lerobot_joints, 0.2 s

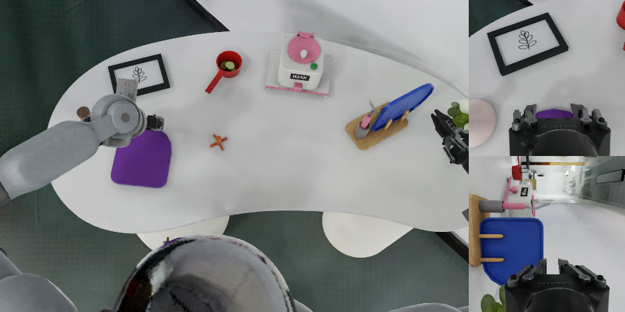R joints 6 18 -103 68 -19 24 67, 528 -462 173, 85 53 1, -1 0 100, 19. L joints 13 -37 48 -94 -112 34 -49, 559 230 24, 43 -3 -90, -7 -100 0, 61. Camera 2 -20 1143, 39 2 -92, 4 -100 0
{"right_j1.pos": 6.3, "right_j2.pos": 17.6, "right_j3.pos": -103.1, "right_j4.pos": 67.6, "right_j5.pos": -19.0, "right_j6.pos": 24.2, "right_j7.pos": 67.0, "right_grip.pos": 19, "left_j1.pos": 13.4, "left_j2.pos": -37.2, "left_j3.pos": 47.7, "left_j4.pos": -93.5, "left_j5.pos": -112.3, "left_j6.pos": 34.5, "left_j7.pos": -49.1, "left_grip.pos": 60}

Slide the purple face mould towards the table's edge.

{"right_j1.pos": 6.3, "right_j2.pos": 17.6, "right_j3.pos": -103.1, "right_j4.pos": 67.6, "right_j5.pos": -19.0, "right_j6.pos": 24.2, "right_j7.pos": 67.0, "right_grip.pos": 20, "left_j1.pos": 12.1, "left_j2.pos": -37.1, "left_j3.pos": 51.1, "left_j4.pos": -93.1, "left_j5.pos": -112.1, "left_j6.pos": 32.5, "left_j7.pos": -47.6, "left_grip.pos": 61}
